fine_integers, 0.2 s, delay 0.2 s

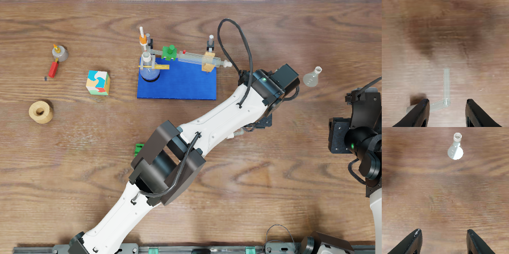R 283 -302 196, 64 0 -77, 0 -100 0, 38. L 345 -118 55, 16 0 -99, -5 -100 0, 32. Camera 31 33 906, 32 -1 -95, -1 -100 1
28263,-30234,19629,29552,-47,10619,3798,34472,-11800,5451,31299,-725,2582,3158

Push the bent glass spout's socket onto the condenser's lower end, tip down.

28247,-30233,19624,29559,-57,10612,3766,34782,-11820,4325,31305,-589,2712,3040
